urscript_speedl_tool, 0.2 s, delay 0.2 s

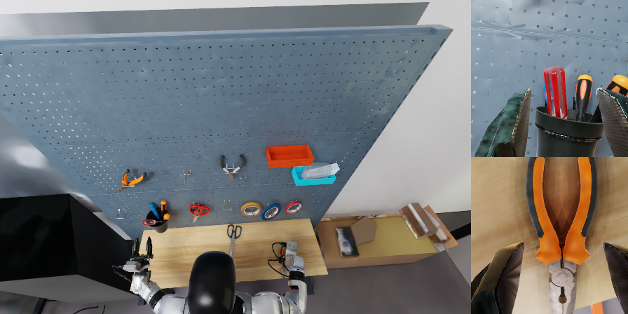R 250 1101 272, 7 95 31, 97 1 -26, 59. L -390 856 287, -2 -48 88, 100 -6 -1, 45. Camera 1145, 0 75 66, 100 1 0

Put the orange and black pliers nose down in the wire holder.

speedl(in_tool([-0.001, 0.001, 0.016, 0.00, 0.02, -0.01]), a=5) # right
rq_move(68) # right
speedl(in_tool([0.000, 0.000, 0.000, 0.00, 0.00, 0.00]), a=5) # left
rq_move(111) # left
